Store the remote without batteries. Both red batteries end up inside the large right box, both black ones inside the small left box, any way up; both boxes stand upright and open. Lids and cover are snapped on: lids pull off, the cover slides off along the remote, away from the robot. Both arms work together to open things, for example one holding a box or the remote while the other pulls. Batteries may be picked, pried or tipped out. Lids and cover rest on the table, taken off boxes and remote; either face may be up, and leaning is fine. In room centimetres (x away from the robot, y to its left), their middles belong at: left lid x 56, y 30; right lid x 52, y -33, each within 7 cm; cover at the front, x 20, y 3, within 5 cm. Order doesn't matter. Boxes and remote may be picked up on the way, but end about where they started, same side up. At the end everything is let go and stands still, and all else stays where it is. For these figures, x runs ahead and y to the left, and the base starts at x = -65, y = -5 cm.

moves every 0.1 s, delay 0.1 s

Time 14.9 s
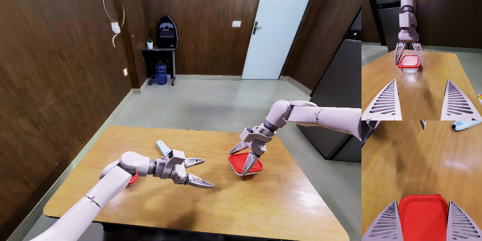C535 R572656374459591493483500599117e607554300 L532642351591538515516500401119e412593264 E500536

R499501499500500500460
R499501499499500500460
R500501500500500500460
hold
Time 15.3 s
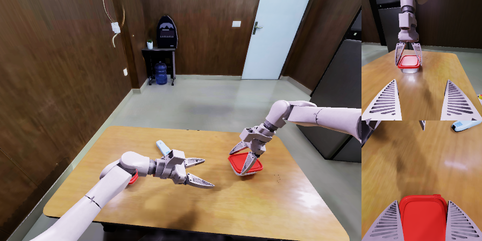C535 R572656374459591493483500599115e607554300 L532642351591538515516500401119e412593264 E500536

hold
hold
hold
R500492499 L504508501
R500484500 L507515501
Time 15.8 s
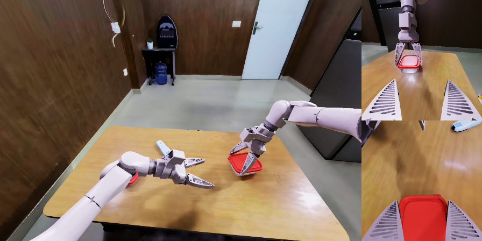C535 R571656374459591493483500599115e608554299 L532643351591538515516500401119e413593265 E500536

R491475491500501502490 L512525503500500499500
R480471480499501503490 L516531504
R468481470499501506490 L513524503
R461492465499502507490 L508514503
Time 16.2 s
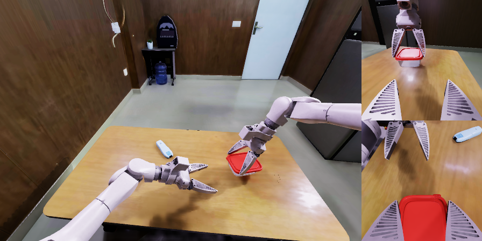C535 R564648368456589492483500599115e615549295 L537653351592537514516499401119e418595267 E500536

R465500464499502506490 L504506503
R470500470499501506490 L501501502
R480499480499501504490
R488501486
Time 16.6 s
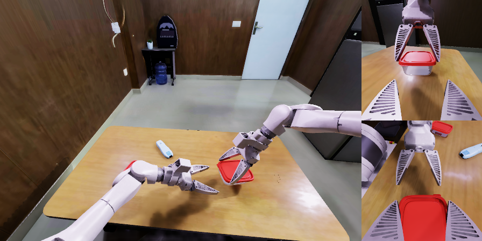C535 R551648356448585492484499599115e621547287 L538655352592537515516499401119e420595268 E500536

R495500493
R498499498
hold
hold
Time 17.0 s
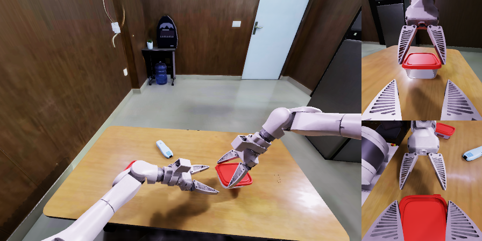C535 R549648353448585492484500599115e622547285 L538656352592537515516500401119e420595269 E500536

hold
L507501501
L514503502
L525505504
L531505506500500499500
L528502506
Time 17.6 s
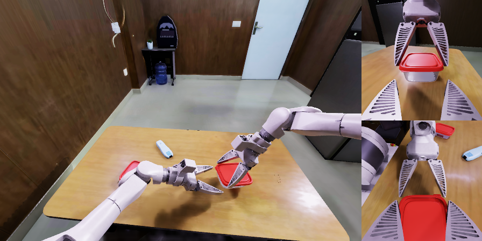C535 R548648353447585492485500599114e622547285 L545657353592537515516500401119e424596271 E500536

L522501505
L516501504
L513501503
L507500501500500499460
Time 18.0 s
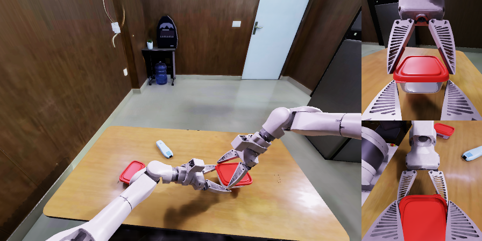C535 R548648353447585492485500599114e622547285 L553658354592536515516500401119e429597274 E500536

L503500500500500499460
L501500500500500500460
L501500500500500500460
L501500500500500500460
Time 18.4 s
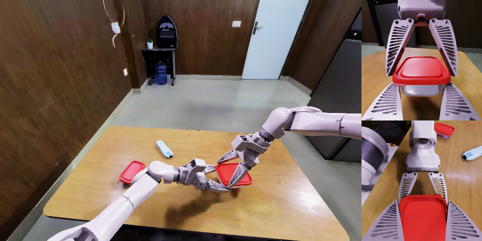C535 R549648353447585492485500599114e622547285 L554658354592536515516500401110e430597275 E500536

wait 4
R501497500499500503490
R502495500499500505490
R502494500499500506490
R502493500499500506490
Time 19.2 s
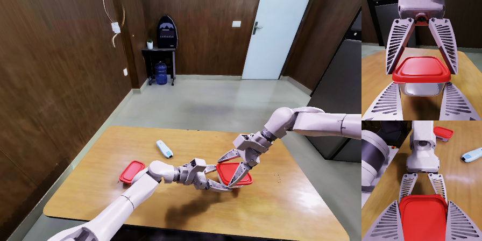C535 R549647353444582491485500599114e622548285 L555658355592536515516501401110e430597275 E500536

R503492499499500506490
R503492499499500505490
R504488499
R506484499
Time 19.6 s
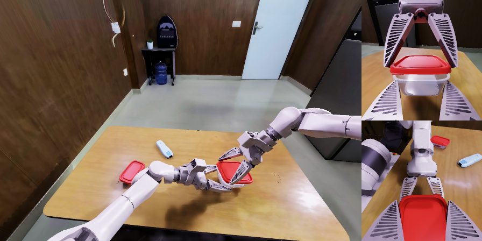C535 R550643354438578491485500599114e623548284 L555658354592536515516500401110e431597275 E500536

R506482501
R505483502
R503490501
R501496500
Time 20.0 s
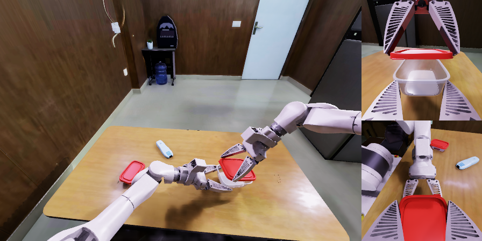C535 R551637354438578491485500599114e624546283 L555658354592536515516500401110e431597275 E500536

hold
hold
R502499507500503500490
R502498514500506500490
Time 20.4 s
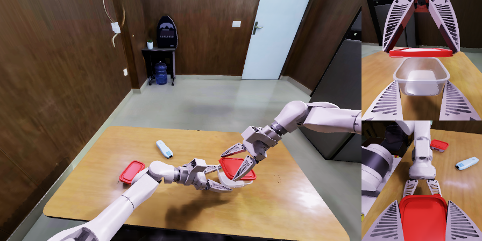C535 R551637354438578491486500599114e624546283 L555658354592536515516500401110e431597275 E500536

R504497532500513500490
R506497547500518500490
R507497557500522499490
R507497560500524499490
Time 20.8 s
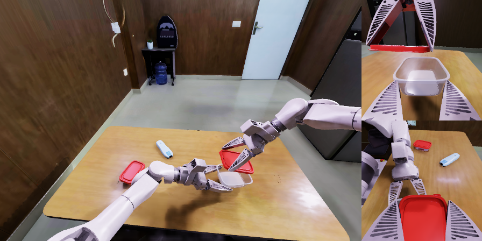C535 R553635368437577503506500600114e623546285 L555658354592536515516500401110e431597275 E500536

R507497561501525500490
R508498561500525500490
R509506558500525500490
R508513557500526500490e483516515
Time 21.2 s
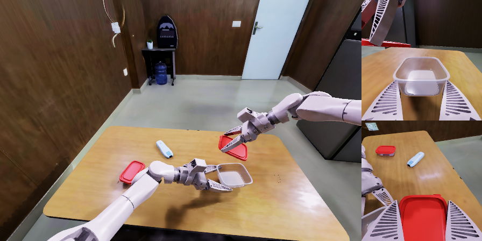C535 R556633394442577526540499591114e619547290 L555658354592536515516500401110e431597275 E500536

R508525552499526500490e479522515 L506501504500497500490
R508539545497526500490 L512501509500494499490
R507543541497524500490 L523502516500489498490
R505542540499523500490 L531504521500485498490
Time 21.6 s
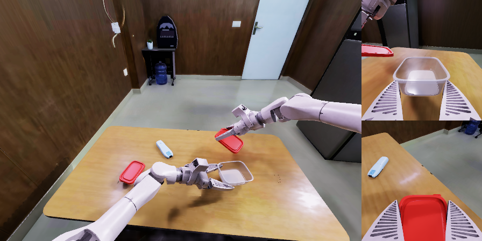C535 R560640417455576547571499570114e611553297 L558658358591535521523501403110e433598274 E500536

R503544523499515500490 L536504521500484498490
R499545508498507500490 L537503521500484498490
R499535503 L535503520500484498490
R497526500 L534503519500485498490
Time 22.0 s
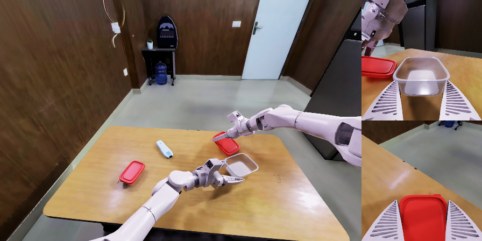C535 R562655426465577553583500555114e600562302 L571660368585532542545501410110e445601271 E500536

R499520498 L525506512500490498490
R501518497 L516507506501495498490
R501515497 L506506504
R501511497 L503504502
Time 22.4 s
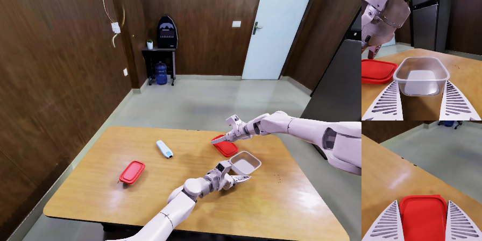C535 R561661427464576554584501555114e595565302 L579664372579531553556499417110e455601271 E500536

R501508497 L501502502
R501507497
R501506497500499499514 L500499501500500500514
R502506497500499499507 L500499500500500500511
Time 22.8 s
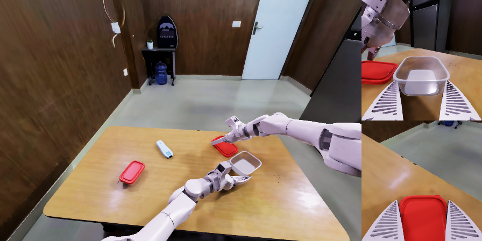C535 R561663427464576554584501555114e593566303 L579665373579531553556499417110e456600273 E500536

R502505497500499499507 L500499500500500500510
R502504497
R501502498
hold
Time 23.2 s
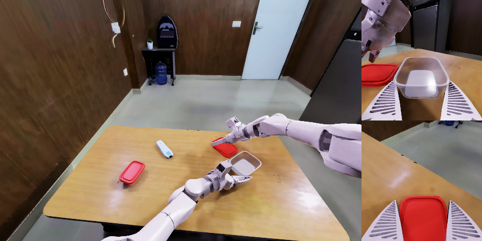C535 R561664426464577553583500555119e594566302 L579664373579530553556500417118e456600273 E500536

hold
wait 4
R500492500 L494498495
R500485500 L487497491
R501465500 L471494480
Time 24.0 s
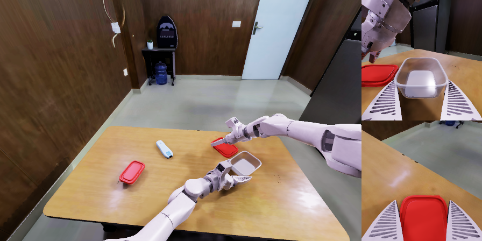C535 R561663426464577553583500556119e596565301 L578663372579530553555500417118e454601270 E500536

R500449499500500501500 L459491471
R497450481503493505500 L454485466
R494459463505488508500 L454479465
R494476449506484510500 L454473468
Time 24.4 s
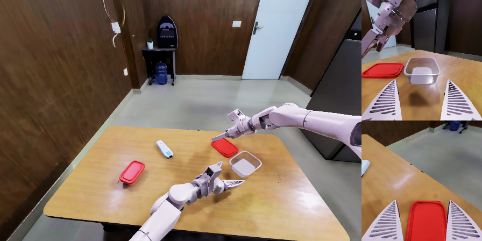C535 R558647420458574552579501562119e608559296 L563656362579530553556500417118e441605254 E500536

R493491443506482510500e532506456 L454472471499499501500
R493498440506482510500e523511459 L449479480497497503492
R491503436505482510500 L444486488495495504492
R491502436506482511500 L441494499494493504495
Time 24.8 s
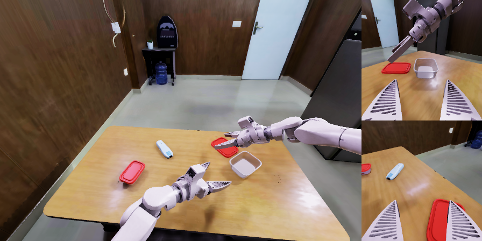C535 R554641398435562545560504580119e620560281 L542646355577533555558500419113e428603238 E500536

R490498440507481511500 L442500505493492505500
R493500441506482510500 L442503510492492506500
R492499444506483509500 L443503512492492505500
R493500454504486508500 L443503513493491505500
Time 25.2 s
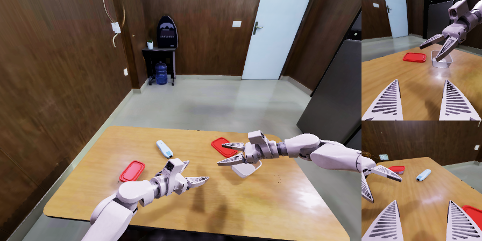C535 R548640374417547530535503593119e622564272 L517645358567544560568497426110e420600233 E500536

R494500462503488507500 L442502512493491506500
R495499476503493505500 L442502512493491506500
R497498486502496503500 L442501514493491505500
R499498494 L443500515493492505500
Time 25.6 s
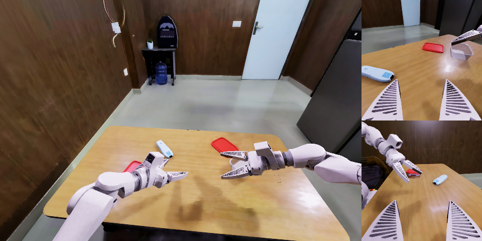C535 R546640360410539519521500598119e621568270 L493647364554556563577496436110e415597233 E500536

R500498500e497505499 L442500516493492505500
R500498502e498505499 L442500517493491506500
R500504497 L442500516493491506500
R500503498 L442500516494491505500
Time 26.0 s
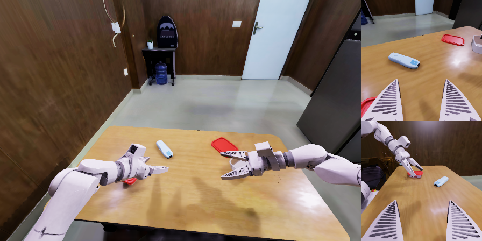C535 R545639359409538519520500598119e621569269 L469648370542566562585497447110e411595239 E500536

L442500516494491505500
L452500513494493505500
L460499512495494504500
L471498510497496502500
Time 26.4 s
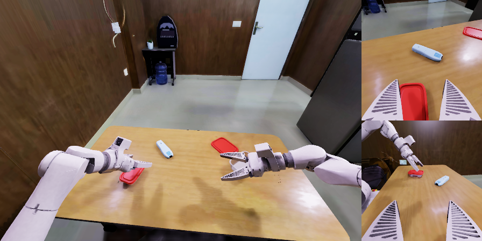C535 R545640358409538518520500598119e621569269 L448649375530574560590499457110e406592247 E500536

L479498508498497502500
L490499504
L497499502
hold
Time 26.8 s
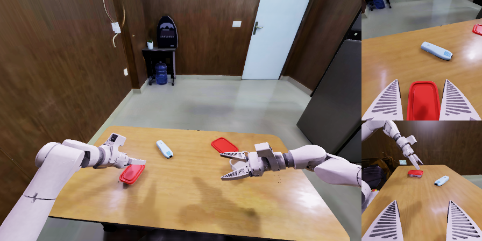C535 R545640359409538518520500598119e621569269 L441649377526577559592500460110e404590251 E500536

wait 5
L502508501496499501500
L505515501492498503500
L502516503494498503500
L500517503495498502500
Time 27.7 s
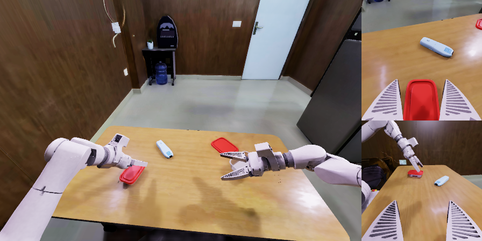C535 R545640359409538518520500598119e621569269 L443653377524580555592499461110e404589256 E500536

L499517501497499502500
L496514502
L500507502e496497499
L499501502e496496499
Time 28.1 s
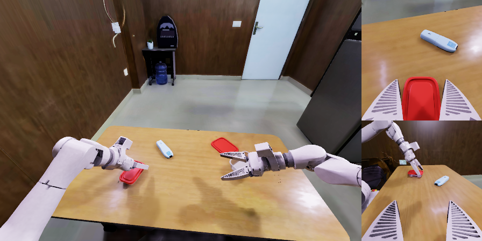C535 R545640359409538518520500598119e621569269 L443660377521583552593500462110e403587259 E500536

L499499501501500500460
L501499501501500499460
L501499501501500499460
L501498501500500500460
